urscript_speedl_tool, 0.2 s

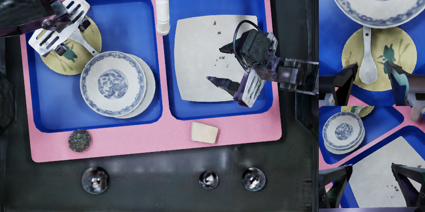R 133 696 86, -70 68 21, 43 16 89, 63. L -203 787 161, -2 100 -1, -69 -2 -72, 47. Camera 859, 1 100 -1, 100 -1 0

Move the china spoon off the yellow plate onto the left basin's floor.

speedl(in_tool([0.000, 0.000, 0.000, 0.00, 0.00, 0.00]), a=5) # right
rq_move(0) # right
speedl(in_tool([0.000, 0.000, 0.000, 0.00, 0.00, 0.00]), a=5) # left
rq_move(64) # left
